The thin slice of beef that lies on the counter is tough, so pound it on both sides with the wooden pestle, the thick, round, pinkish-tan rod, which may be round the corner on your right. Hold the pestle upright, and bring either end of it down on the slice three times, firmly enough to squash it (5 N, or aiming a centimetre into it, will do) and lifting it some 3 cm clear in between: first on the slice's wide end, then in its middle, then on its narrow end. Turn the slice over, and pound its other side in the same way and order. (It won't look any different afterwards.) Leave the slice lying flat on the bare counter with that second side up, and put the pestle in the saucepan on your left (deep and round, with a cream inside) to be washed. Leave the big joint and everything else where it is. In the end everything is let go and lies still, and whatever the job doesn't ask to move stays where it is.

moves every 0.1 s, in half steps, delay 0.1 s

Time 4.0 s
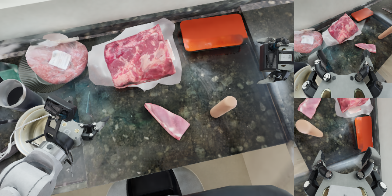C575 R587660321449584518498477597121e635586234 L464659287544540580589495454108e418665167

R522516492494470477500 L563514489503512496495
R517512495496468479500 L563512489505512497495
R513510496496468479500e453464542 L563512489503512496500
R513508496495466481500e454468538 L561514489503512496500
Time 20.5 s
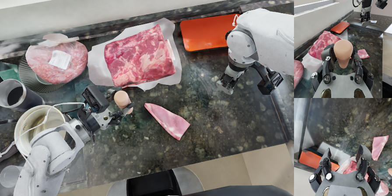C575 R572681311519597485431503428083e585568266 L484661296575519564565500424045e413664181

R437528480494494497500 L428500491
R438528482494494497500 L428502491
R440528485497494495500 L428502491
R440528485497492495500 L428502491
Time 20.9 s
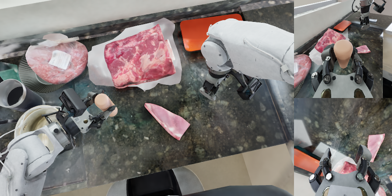C575 R558687307523596483434503425083e575572270 L469661293575519563565500424045e406658175

R438528482496492497500 L430502491
R438528482496494497500 L433502490
R440528483496494497500 L437502490
R440528483497494495500 L438502493e468462486
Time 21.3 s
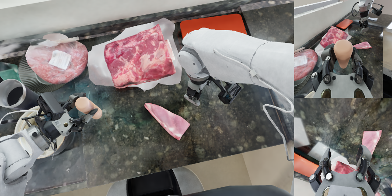C575 R547692305525595483437502422083e567576272 L457661291575519564565501424045e402653172

R438526482495494495500 L458502494e469464492
R436528484494492497500 L476504496
R438528484496494497500 L492502499
R440528483497494495500 L496498501
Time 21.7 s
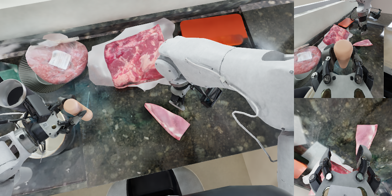C575 R535697301529594481441502419083e557582274 L452662290574519564565500424045e398648170

R438528482497494495500 Le483478503
R438528482496494497500 Le479474502
R442526483496494497500
R452522487
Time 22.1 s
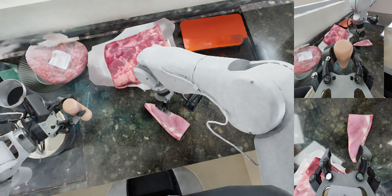C575 R523702298532593481445502417083e548589273 L451661290575519564565500424045e396646170

R461518489498496498500
R479510494 Le483478503
R481510494e495522503 Le481474505
R480510496498498500500e495522503 L500504498
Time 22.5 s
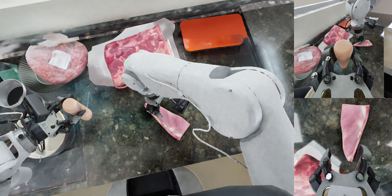C575 R516705297534592481447502415083e543594273 L451661290575519564565501424045e395644171

R479510492
R485508495
R487506495
R489504496498500498500 Le485478503
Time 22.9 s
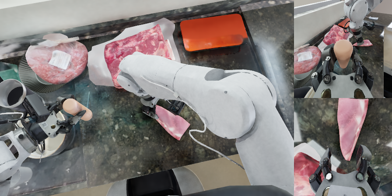C575 R514707296534592481447502415083e541597273 L451661290575519564565500424045e394643171

R489504496 Le485478505
R489506496
R491506496
R494502497
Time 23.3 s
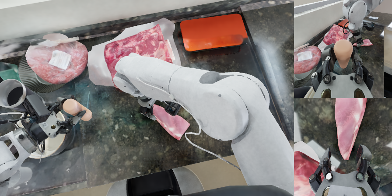C575 R512708296535592480448502415083e540599272 L451662290575519564565500424045e392641171

hold
hold
hold
hold
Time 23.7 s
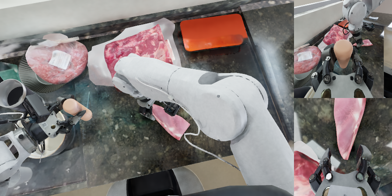C575 R511708295535592480448502415083e539600272 L451661290575519564565500424045e392641171

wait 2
R496504499498496500500
R493510497
R493512497500496500500
R496508499
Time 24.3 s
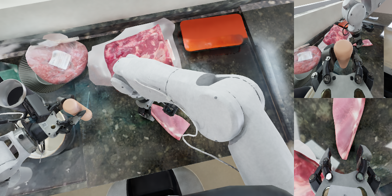C575 R510709295535591480449501414083e539601272 L451661290575519564565500424045e392641171

R500510502
R502512502
R502512502
R502512502
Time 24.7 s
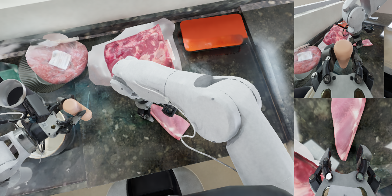C575 R510711295535591480450501414083e538602272 L451661290575519564565500424045e392641171

R502510502
R502510500
R502510502
R502510502
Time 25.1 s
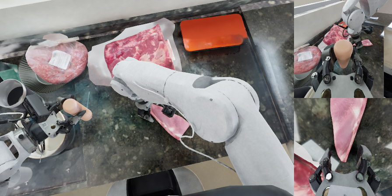C575 R510712295535591480449501414083e538604272 L451661290575519564565500424045e392641171

R502508502
R500500500
hold
hold
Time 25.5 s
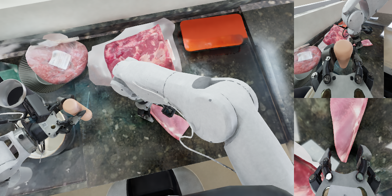C575 R510712295535591480450501414083e538604272 L451661290575519564565500424045e392641171

hold
R500498502500500500494
R500496502500500500494
R500496500500500500488
R500498500500500500488
